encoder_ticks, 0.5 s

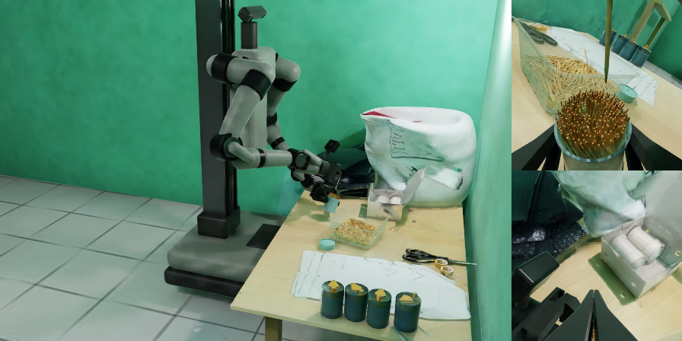R joints 7 48 -50 -126 8 14 -5, 365 60 174, 47 77 -43, 86 -51 2, 1. L joints 30 34 -20 -93 28 -24 -44, 350 34 68, 56 -83 -5, -75 -53 40, 48. Torso joints 307. Base. Camera 688 -1746 848, -32 88 -34, 94 34 0
2123,2589,1482,617,2138,2212,1994,1,2388,2431,1824,993,2362,1774,1545,48,307,0,0,2048

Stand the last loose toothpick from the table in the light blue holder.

2134,2573,1484,625,2142,2210,2008,0,2388,2431,1824,993,2362,1774,1545,41,307,0,0,2048
